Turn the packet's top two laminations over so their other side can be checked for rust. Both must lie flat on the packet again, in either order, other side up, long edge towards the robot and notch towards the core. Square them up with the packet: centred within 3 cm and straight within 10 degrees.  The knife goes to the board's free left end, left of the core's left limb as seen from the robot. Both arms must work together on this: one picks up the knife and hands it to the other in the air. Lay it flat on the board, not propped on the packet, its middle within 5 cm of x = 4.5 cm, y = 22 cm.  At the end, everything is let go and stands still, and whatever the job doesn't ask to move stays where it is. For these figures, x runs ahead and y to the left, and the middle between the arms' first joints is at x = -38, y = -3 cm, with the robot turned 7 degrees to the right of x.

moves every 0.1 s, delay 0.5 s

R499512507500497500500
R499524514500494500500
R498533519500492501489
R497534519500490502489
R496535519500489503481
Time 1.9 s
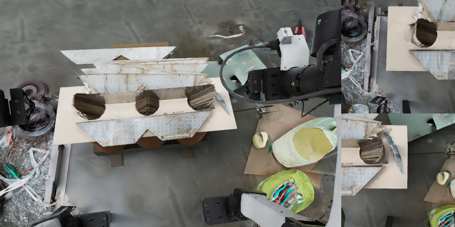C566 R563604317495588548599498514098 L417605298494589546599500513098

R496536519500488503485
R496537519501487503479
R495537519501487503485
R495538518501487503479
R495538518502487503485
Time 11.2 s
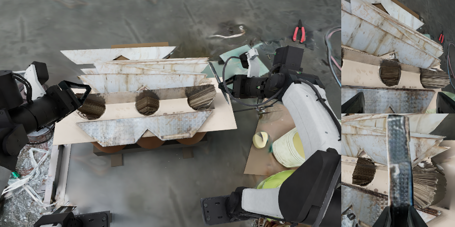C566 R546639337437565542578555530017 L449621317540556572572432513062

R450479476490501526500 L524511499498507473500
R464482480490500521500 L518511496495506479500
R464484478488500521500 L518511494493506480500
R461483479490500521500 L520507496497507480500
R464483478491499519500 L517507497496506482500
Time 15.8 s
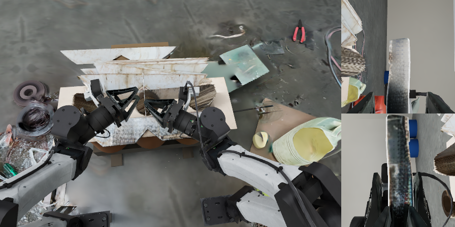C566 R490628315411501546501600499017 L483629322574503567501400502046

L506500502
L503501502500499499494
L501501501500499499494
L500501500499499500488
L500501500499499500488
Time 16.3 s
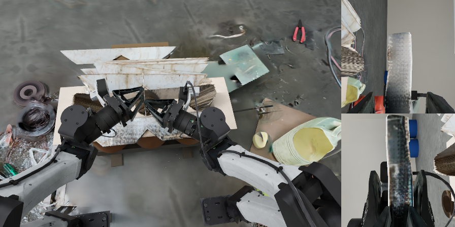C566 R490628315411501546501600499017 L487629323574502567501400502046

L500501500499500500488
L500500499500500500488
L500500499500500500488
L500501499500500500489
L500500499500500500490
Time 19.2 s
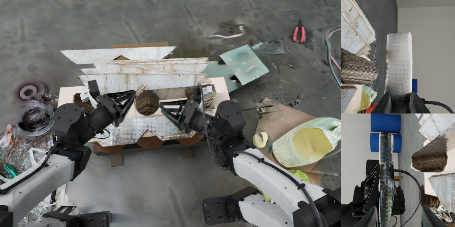C566 R500635314410516540519598504040 L479633324568512572512401505018

R487501499522486482506 L475502505506497519500
R487504502520486482500 L474497508507497520500
R488506503519485481500 L473493511507498520500
R489507504518485481500 L472492512506498520500
R489505504518484482500 L471492511506499520500
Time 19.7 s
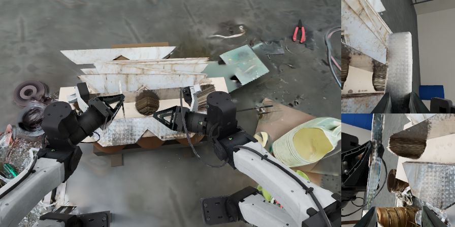C566 R497639310410534528541588525041 L470640323561526575532406506018

R490505505516484482505 L471491511505499520500
R491506506515484482505 L470491511505500521500
R492506507515483482500 L470490511504501521500
R493506507514482482500 L469490511504501521500
R494506508514482482500 L470491511503501520500
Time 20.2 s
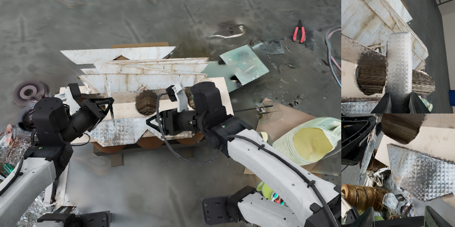C566 R493642307416552517553570548045 L460645323550541576552415511018

R494507508513481482500 L469493511502501520500
R495507509513481482500 L469496511501502520500
R495508510512481482500 L468499511499502520500
R496509510511481482500 L469501510498502520500
R496510511511481482500 L468501510498502520500
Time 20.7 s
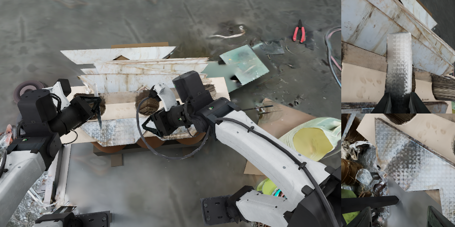C566 R490645306429570506555549568050 L449646324539554574570430515018

R497510511510480482500 L468501510498502519500
R498510512509480482500 L467502510497502519500
R499511512509480483500 L467503510496503519500
R499513512509479483500 L467504511496503519500
R500514511508479482500 L467506511496504519500
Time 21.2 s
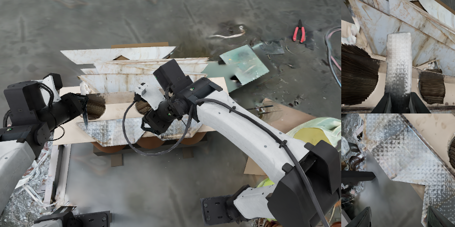C566 R489647307447585499545529584050 L439646325526565571583447517018

R500515511507479482500 L467508510495504519500
R500517512507479483500 L468511510495504518500
R500518512507478483500 L468513510494504518500
R501523512506478483500 L471521509494504517500
R501528512506478482500 L472528509493504517500
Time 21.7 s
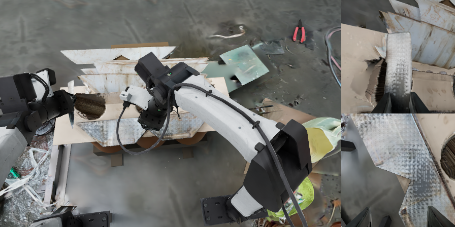C566 R489650309469595496527513595050 L428649327513574566593467518018

R502533509504483486500 L478536508495503513500
R503535506503488489500 L483541506496503510500
R503536504501492492500 L488548500496502507500
R505531500500495493500 L492542494494501504500
R507525496498497493500 L494538493494500502500
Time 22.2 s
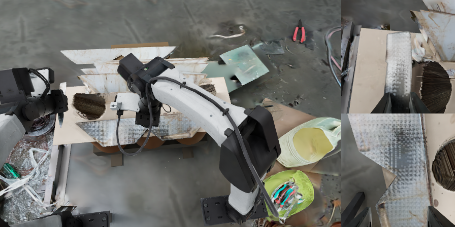C566 R488656313489599497502503600050 L418655329500581559598488516018

R506517496498498495500 L495533496497500501500
R504514497498499496500 L496531496
R504514496497499496500 L497531493495500500500
R504513496497500496500 L496523495496500500500
R503512496498500497500 L496517496
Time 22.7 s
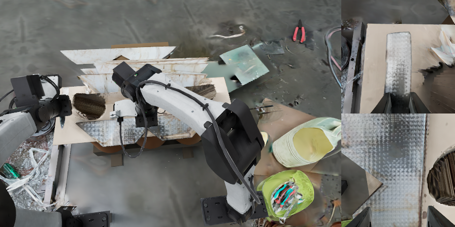C566 R488665316498600501489498599050 L414668332494582557599499513018

R503507497 L497514496498500500522
R501503499 L497512496498500500522
L497512495497500500513
L497512495497500500500
L497512495497500500500
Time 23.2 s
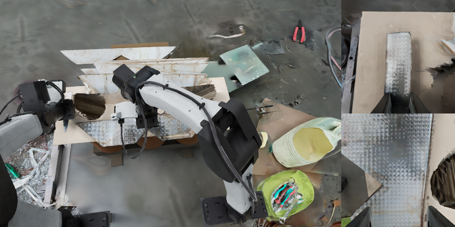C566 R489668315501600500487500599050 L414676332493582557599499513018

L497510496
L498493497
L499479499
L499475502
L497466508504500501500
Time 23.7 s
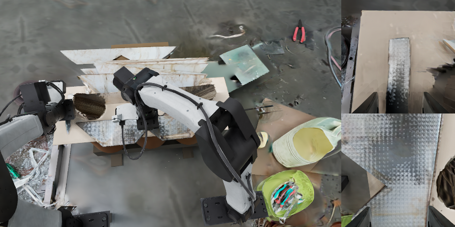C566 R489669315502600500487501599050 L414677332493582557599499513039

L496461513506500502500
L496459513507500502500
L496462513507500502500
L497466511506500502500
L497469510506500502500
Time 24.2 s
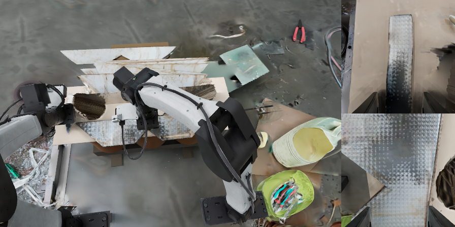C566 R489669315502600500487501599050 L414678328494586550599499513039

L497469510506500502500
L498469510506500501500
L497469511506500501500
L497471510506500502500
L497474510506500502500
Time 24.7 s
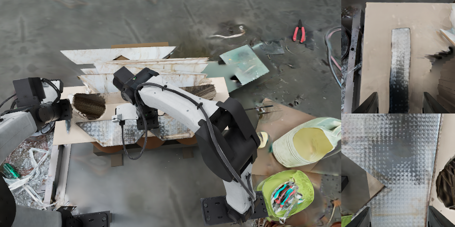C566 R489669315502600500487501599050 L414672329494586551599499513039

L498476509506500502500
L498477509506500501500
L498478509505500501500
L498478509505500501500
L498478509506500502500
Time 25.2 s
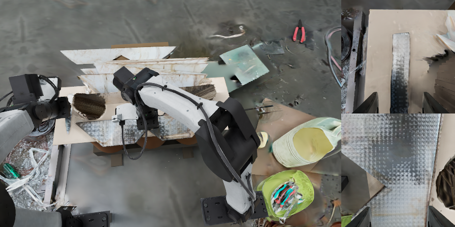C566 R489669315502600500487501599050 L414668329494586551599499513039

L498481508505500501500
L499489504
L500496502
hold
hold
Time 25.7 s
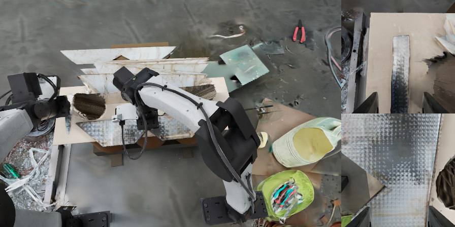C566 R489669315502600500487501599050 L413666330494585552599499513039

R498502499
R497505498
R496508497
R496509496
R496509495499502499500
R496509496
R498507496
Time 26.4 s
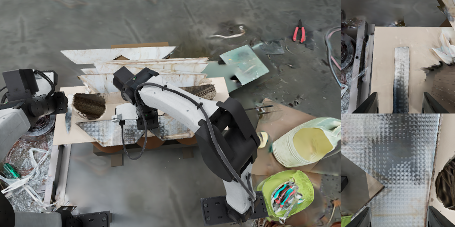C566 R489669315502600500487500599050 L413663331493583555599500513039

R499506497
R500506497
R500507498
R501509497
R501509497
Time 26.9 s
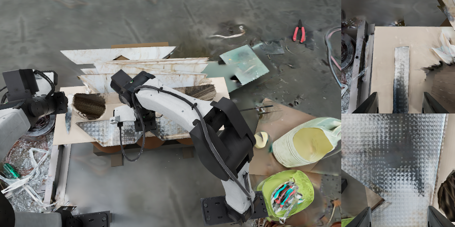C566 R487672314502600500487500599050 L413663331493583555599500513039

R501508497
R500508498
R500508498
R501509497
R501511497
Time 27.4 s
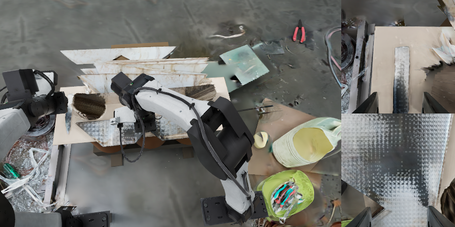C566 R487675314501600500488500599050 L413663331493583555599500513039

R500500500500500500500
hold
hold
R500498500
R501497499
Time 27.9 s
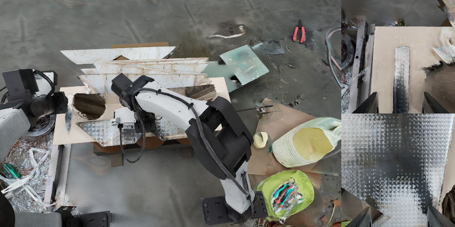C566 R487676315501600501488500599050 L413663331493583555599500513039

R500496499
R500496499
R500495500
R499494500
R499493500
R499492500
R499491500
R499491500
R499491500501500501527
R499491500501500501527
R499491501501500501512
R499491501
R497491503
R496492503
R496494503
